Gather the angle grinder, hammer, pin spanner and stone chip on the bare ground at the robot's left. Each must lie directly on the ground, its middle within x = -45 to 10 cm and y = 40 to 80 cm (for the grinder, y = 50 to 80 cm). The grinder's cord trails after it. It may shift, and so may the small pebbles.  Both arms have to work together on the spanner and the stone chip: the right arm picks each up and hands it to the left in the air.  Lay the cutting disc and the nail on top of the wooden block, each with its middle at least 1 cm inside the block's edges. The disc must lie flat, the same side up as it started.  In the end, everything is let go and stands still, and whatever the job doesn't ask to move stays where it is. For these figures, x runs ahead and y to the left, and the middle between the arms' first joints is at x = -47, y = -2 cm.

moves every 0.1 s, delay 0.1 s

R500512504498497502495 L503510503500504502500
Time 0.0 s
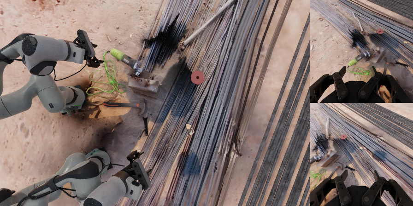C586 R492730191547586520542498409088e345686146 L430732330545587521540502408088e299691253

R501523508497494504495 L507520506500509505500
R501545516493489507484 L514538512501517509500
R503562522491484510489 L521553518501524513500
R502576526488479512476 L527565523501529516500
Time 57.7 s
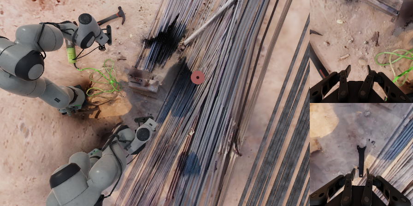C586 R486821223501600500599499513041e432663179 L411813376500600500506500400060e367665303

R500503502 L494496492
L494497492
L494497492
L495496494
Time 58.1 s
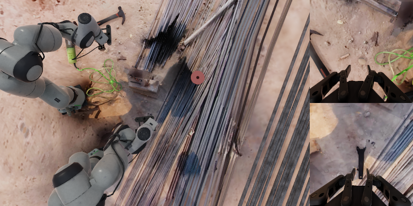C586 R486822224500600500599500513041e434663179 L410812376500600500506500400060e366665302

R500498499 L496495495
R500498499 L498495497
R499498499 L499496498
R499498499 L499498499
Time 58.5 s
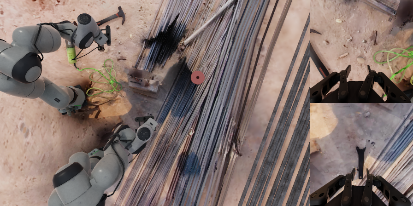C586 R486822224500600500599500513041e434664179 L409812374499600499506499400060e365665300

R499498499 L500500500
R499498499
R499498499 L501501501
R499498499 L501501501
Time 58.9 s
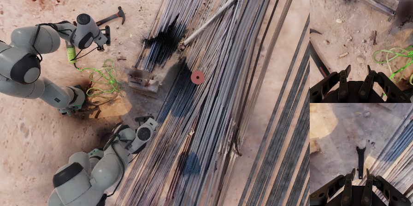C586 R486822224500600500599500513041e434663179 L409811374499600500506500400060e365664299

R499498499 L501501501
R499498499 L501501501
R499498499 L501501501
R499498499 L501501501
R499498499 L501501501
R499498499 L501501501
R499499499 L501501501
R499499498 L501501501
R498500498 L501501501
R498500498 L501501501
L501501501
L501501501
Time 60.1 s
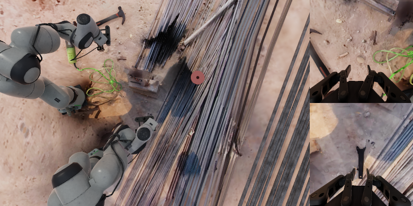C586 R486821224501600500599499513041e433663179 L409811374499600500506500400060e365664299

L501501502
L501501502
L501501501
R501503501 L501501501
R501506501 L501501501
R502508501 L501501501
R502510501 L500502501
R503513502
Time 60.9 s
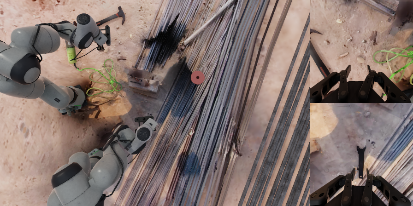C586 R486821224501600500599499513041e433663179 L409811374500600500506500400060e365664299

R503515502
R503518503
R504520504
R504519505
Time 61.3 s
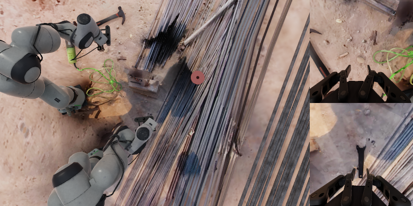C586 R486822223502600499599499513041e434663179 L409811374499600499506499400060e365664300

R504518505
R505517506
R506517506
R506517506
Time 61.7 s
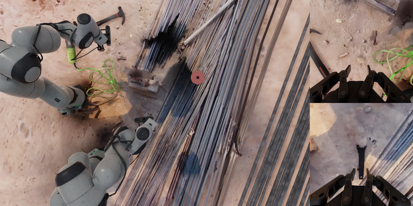C586 R486824223501600499599499513041e436664180 L409812374499600499506499400060e365664300

R506517506
R506517506
R506517507
R507517507
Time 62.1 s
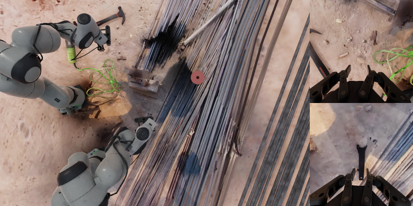C586 R485825223501600499599499513041e437665180 L409812374499600499506499400060e365664300

R507517506
R507517506
R507518506
R506518506
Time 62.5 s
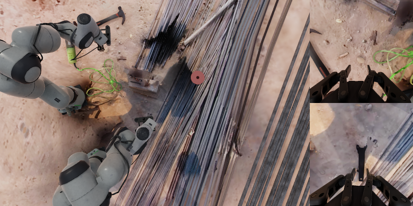C586 R486827223501600499599499513041e438666180 L409812374499600499506499400060e365664300

R506518506
R506518506
R506518505
R506518505
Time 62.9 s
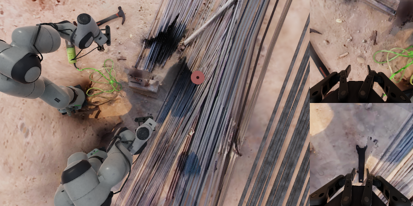C586 R485828223501600499599499513041e440666181 L409812374499600499506499400060e365664300

R506518505
R500500500500500500500
hold
hold
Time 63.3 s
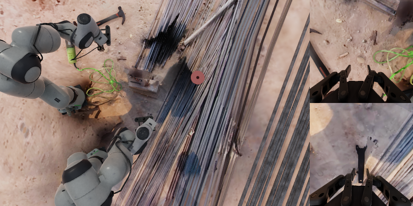C586 R486828223502600499599498513041e440667181 L409812374499600499506499400060e365664300

hold
R500500499
R500499498
R500499498500500500460
R500499498500500500460
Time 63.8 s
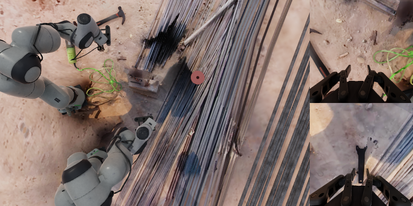C586 R486828224502600499599498513041e440666181 L409812374499600499506499400060e365664300

R500499498500500500460
R500500498500500500475
R500500499500500500476
R500500499500500500476
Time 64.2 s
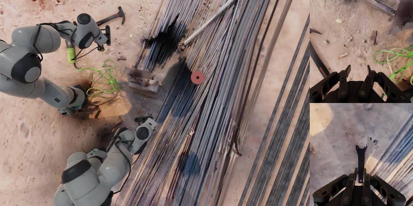C586 R485828223502600499599498513025e439666181 L409811374499600500506500400060e365664300

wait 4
R500490500
R500481500
R500464499
R500451497
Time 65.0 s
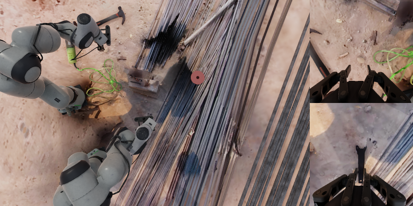C586 R486826224502600500599498512025e437665180 L409811374499600500506500400060e365664300

R500442496
R499439495
R499448496
R498459497
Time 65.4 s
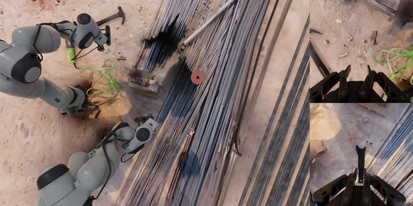C586 R486811223501600499599499512025e421660179 L409811374499600500506500400060e365664300

R497476500
R497488504
R496496507
R497499508502499502490
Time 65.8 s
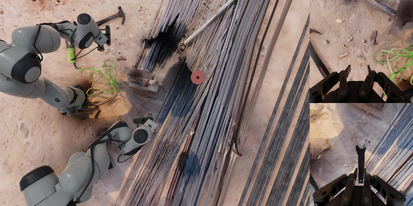C586 R486803221504600498599497512025e410658178 L409811374499600500506500400060e365664300

R497499509502499502490
R498498509502499502490
R499498508
R501498506
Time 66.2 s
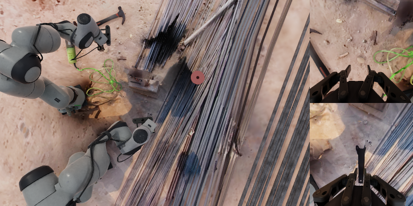C586 R485803222503600498599497512025e410658178 L409811374499600500506500400060e365664300

R503498504
R504498502
R503499501
hold
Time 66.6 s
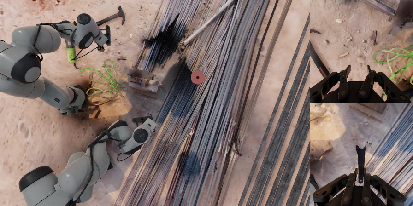C586 R485802223502600499599498513025e410658178 L409812374499600500506500400060e365664300

R500502501
R499502501
R499502501
R500502501
R500502501
R500502500
R500502500
R500502500
R500502501
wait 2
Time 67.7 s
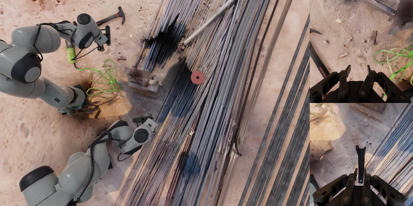C586 R485803223502600499599498513025e410658178 L409812374499600500506500400060e365664300

hold
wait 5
R498497509502502503490
R495494518504505507490
R488487536508509514490 L505495498495499499500
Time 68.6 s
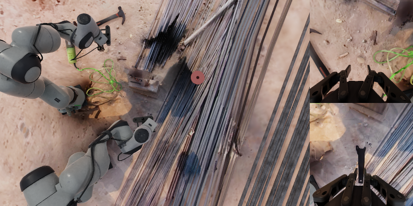C586 R486803224501600500599499512025e410658178 L409812374499600500506500400060e365664300

R483482549510512520490 L509491496491498498500
R481478560513514524490 L518483491482496496500
R481476565514515526490 L527476489475495494500
R481477567515515527490 L535470489470494492500
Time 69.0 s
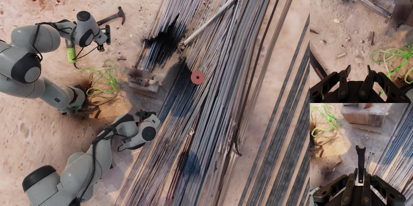C586 R480797238484598512599517498025e414658179 L410810372501600491507491401060e365665300

R481478567515516528490 L540469491468494491500
R480479567515516528490 L542472492466494491500
R480480567515517528490 L543477494465494491500
R480480566514518528490 L544482495464493491500
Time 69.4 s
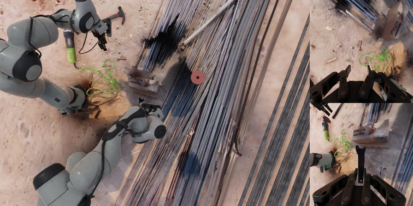C586 R474790259462587533589543488025e422660181 L418797366509592463511462408060e366665303

R479479566514518529490 L545483496463493491500
R479478567513517529490 L545483496463493491500
R479478567513517529490 L546481497463494490500
R479478568513517528490 L546479497463494490500
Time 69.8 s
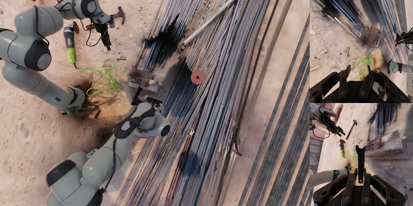C586 R468784279449567554571568482025e431663183 L428789361519574436512433427060e372671314

R478478568514517528490 L546478497463494490500
R477479567514516528490 L546477497462493490500
R477479567514516529490 L546476496462493491500
R478480567514516529490 L544477495462493492500
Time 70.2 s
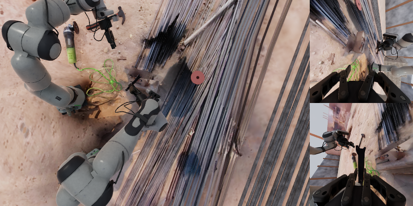C586 R462778299446542573545587483025e439668187 L438780357529547416508412454060e376679327

R479480567515516528490 L542478495462493492500
R480482563515515526490 L540480493465494493500
R480483560515514524490 L537481492469494493500
R484486547512511519490 L537484481478496495500
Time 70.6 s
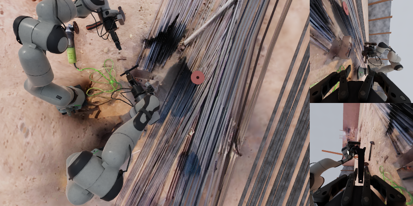C586 R457773317452520585519597489025e446673191 L446774353536519409503402481060e379687336

R488489537510508515490 L538485471485497497500
R493491522507504509490 L535488465490498499500
R496492511505502505490 L532491461493498500500
R498493504503501502490 L527494464495497501500
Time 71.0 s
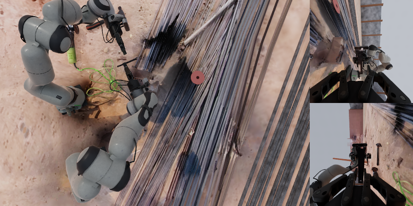C586 R454771330459503591501600497025e452679196 L455771344537502407499400497060e381690337

R497493502 L523495468497496501500
R495494500 L520495473497496501500
R495494500 L518495476497495501500
R495495499 L515495484497495500500
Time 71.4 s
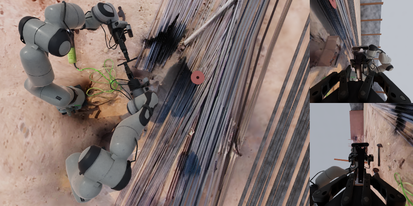C586 R454770330460501592499600498025e453680196 L460770335536501407499400498060e383687334

R496497499 L513496491498495500500
R498498498 L511497497498496500500
R499499497 L511497500498496500500
R500500496 L511497500497496500460
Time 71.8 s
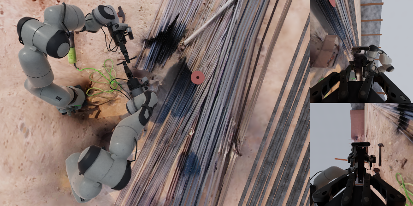C586 R453769331460500592500600500025e453680196 L461770331536502407500400498060e383685332

R500501496 L511498500497496500460
R499501497 L509498500498497500460
R498501498 L506499500498498500460
R498500499 L503498501498499501471
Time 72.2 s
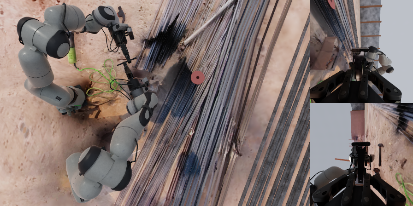C586 R454769330460500592499600500025e453680196 L463770331538500408499400499030e383685332

R497499500 L502498502498499501471
R496499500 L502498502499499500471
R496500500 L502498502
R497500500 L502499502
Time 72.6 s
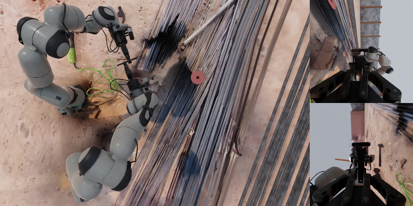C586 R454769330461500592499600500025e453680196 L463769331539500408500400500029e383685332

R497500500 L502499501
R497500500 L502499501
R497500500 L502499501
R497500500 L502499501
R497500500 L502499501
R497500500 L502499501
R497500500 L502499501
R497500500 L502499501
R497500500 L502499501
R497500500 L502499501
R497500500500499499526 L502499501
R497500500500499499526 L502499501
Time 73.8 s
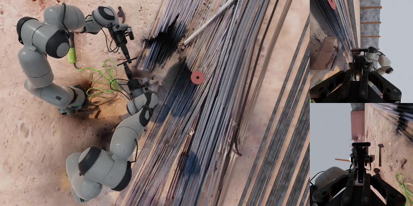C586 R454769330461500592499600500025e453680196 L463769331539500408500400500029e382685332

R497500500499499499526 L502499501
R498501499499499499518
R503501499499500499505 L496502500
R505502499 L496503500
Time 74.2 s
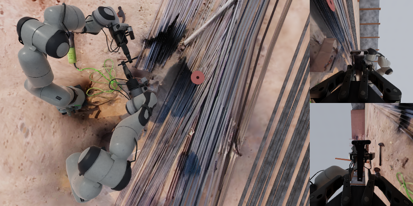C586 R452768331460499591499600501051e453679196 L465768331541499409499400501029e382685332

R505502498 L496503500
R505502498 L496503500
R504502499 L496503500
R502502499 L496503500
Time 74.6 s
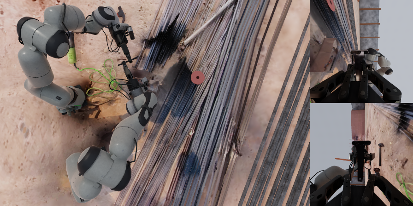C586 R453768330460500592500600500051e453679196 L465768331541499409499400501029e382685332

L496503500
L496503500
R504501488 L491502512
R509501476 L487502523
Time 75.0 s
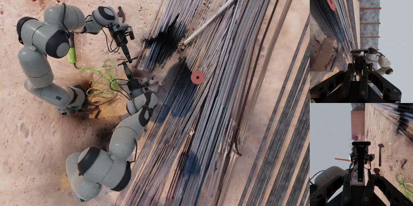C586 R453769330460500592500600500051e452679196 L464769331540499408499400501029e382685332

R519501453 L476506539505501502490
R528497433 L466510550508501504490
R535495417501500502507 L456518551515501508490
R537493409501500503507 L452523548521501510490
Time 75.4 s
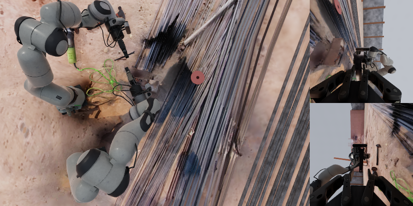C586 R457771322460502592502600499051e452677192 L459771340540507409502400494029e380686333

R536493407500500503514 L451527543526501512490
R533492409500499503508 L451527538530501512490
R532492412500499503515 L451525534532501512490
R532492414501499503508 L449524531533501512490
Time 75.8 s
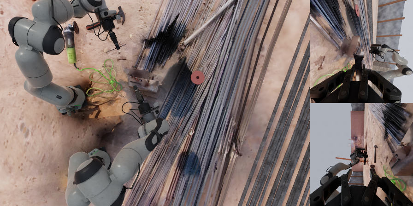C586 R472771291460502592502600499065e450672180 L441781358536537415517407467029e376683332

R532493414501500503514 L447525527532501511490
R533494415501500503507 L446526524532502511490
R532495418501500503513 L446527523532502511490
R531495423501499503507 L446527523532502512490
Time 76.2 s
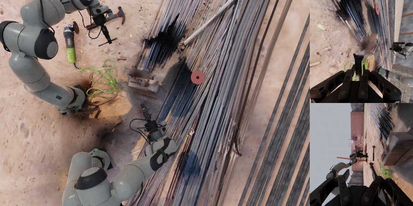C586 R482770264461502592502600499079e449671171 L426790372528568433530427438029e372676324

R527495440501499502509 L446527522531502512490
R523495456502498502500 L446526522531502512490
R514496477502498502500 L447526521531502512490
R507498491502497502500 L447526521530501513490
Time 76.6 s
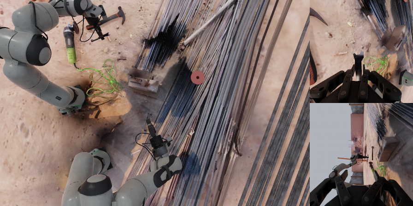C586 R490769245462502593502600498088e449671165 L409800385516590460537457418029e369671316

R503500499502497502500 L453525516530500513490
R502501500502497503500 L459524513529500513490
R502501500502497503500 L467529507521500509490
R502501501502497503500 L472535503513500505490
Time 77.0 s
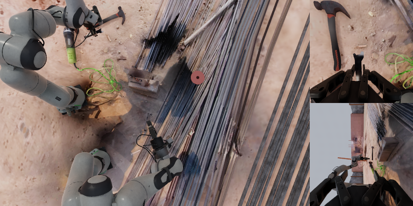C586 R490769243462502592502600498088e449671164 L395809395502600491539491408029e367668311

R503501501502498502500 L481540498505499502490
R504502501 L486547498
R503502501 L492547498
L496545498
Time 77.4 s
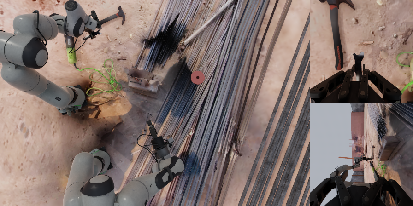C586 R491769243460501592500600499088e451672164 L390818396500600500540500408029e368669314

L498538497
L501530498
R499498498 L502520499
R499498498 L502512500
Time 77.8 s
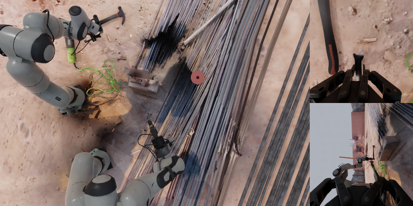C586 R491769244460500591499600500088e453673164 L389827395498600500540501408029e371673320

R499498498 L501508500
R499498499 L501506499
R498499500 L501505498499500498521
R498499500 L501504498499500498521
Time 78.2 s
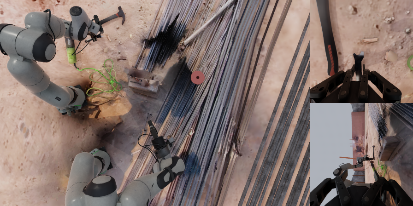C586 R491769243460499592500600501088e453673163 L389828396498600500540501408029e372674321

R498499500 L501491498499500498521
R498499500 L500478498499500499516
R498499500 L507455494
R498499500 L513433488498499499500
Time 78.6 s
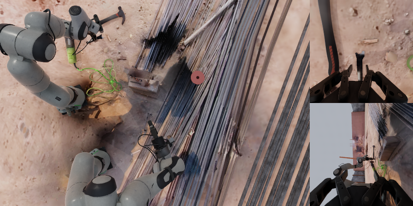C586 R491769243460499592500600501088e453673163 L390827397499600500540501408050e371673320

R498499500 L535430475496494496500
R498500500 L553436464494488494500
R498500500 L568453454493485492500
R498501500 L578469449492483491500
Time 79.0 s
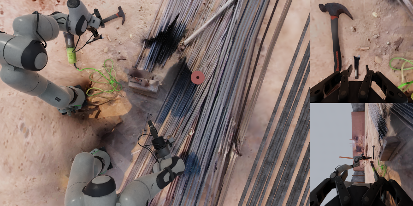C586 R491769243460500592500600500088e452673163 L401810394504600498544496410050e368668310

L580479448491482491495
L579483448491482491495
L578483450490482491494
L579480452491482491500
